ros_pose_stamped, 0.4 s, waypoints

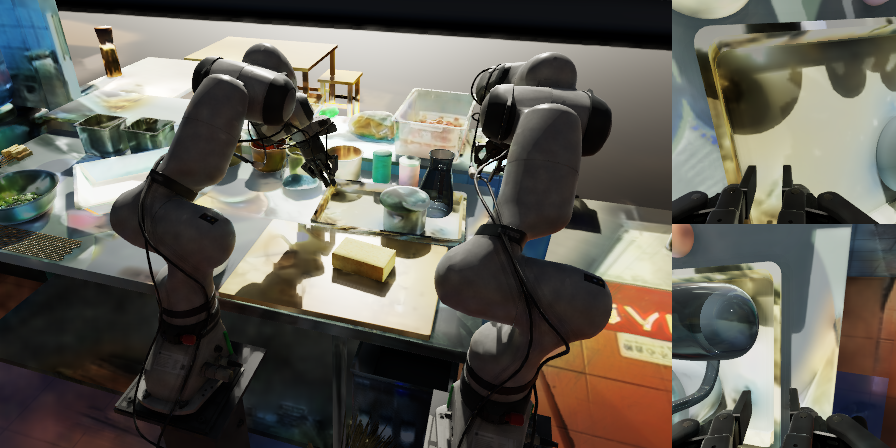R 753 -240 173, 3 27 -96, 10 -96 -27, 34. L 726 235 89, 8 -41 -91, -14 -91 40, 25. Camera -651 -212 865, 80 25 -54, 29 -96 0
right_pose: {position: {x: 0.7533, y: -0.2397, z: 0.1726}, orientation: {x: -0.989, y: -0.047, z: -0.020, w: 0.137}}
right_gripper: {position: 0.0340}
left_pose: {position: {x: 0.7255, y: 0.2350, z: 0.0889}, orientation: {x: 0.975, y: -0.062, z: 0.052, w: 0.207}}
left_gripper: {position: 0.0246}

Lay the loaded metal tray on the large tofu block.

right_pose: {position: {x: 0.7461, y: -0.2108, z: 0.0809}, orientation: {x: -0.986, y: -0.039, z: 0.005, w: 0.160}}
right_gripper: {position: 0.0238}
left_pose: {position: {x: 0.7398, y: 0.2595, z: 0.0658}, orientation: {x: 0.986, y: 0.023, z: 0.011, w: 0.166}}
left_gripper: {position: 0.0243}
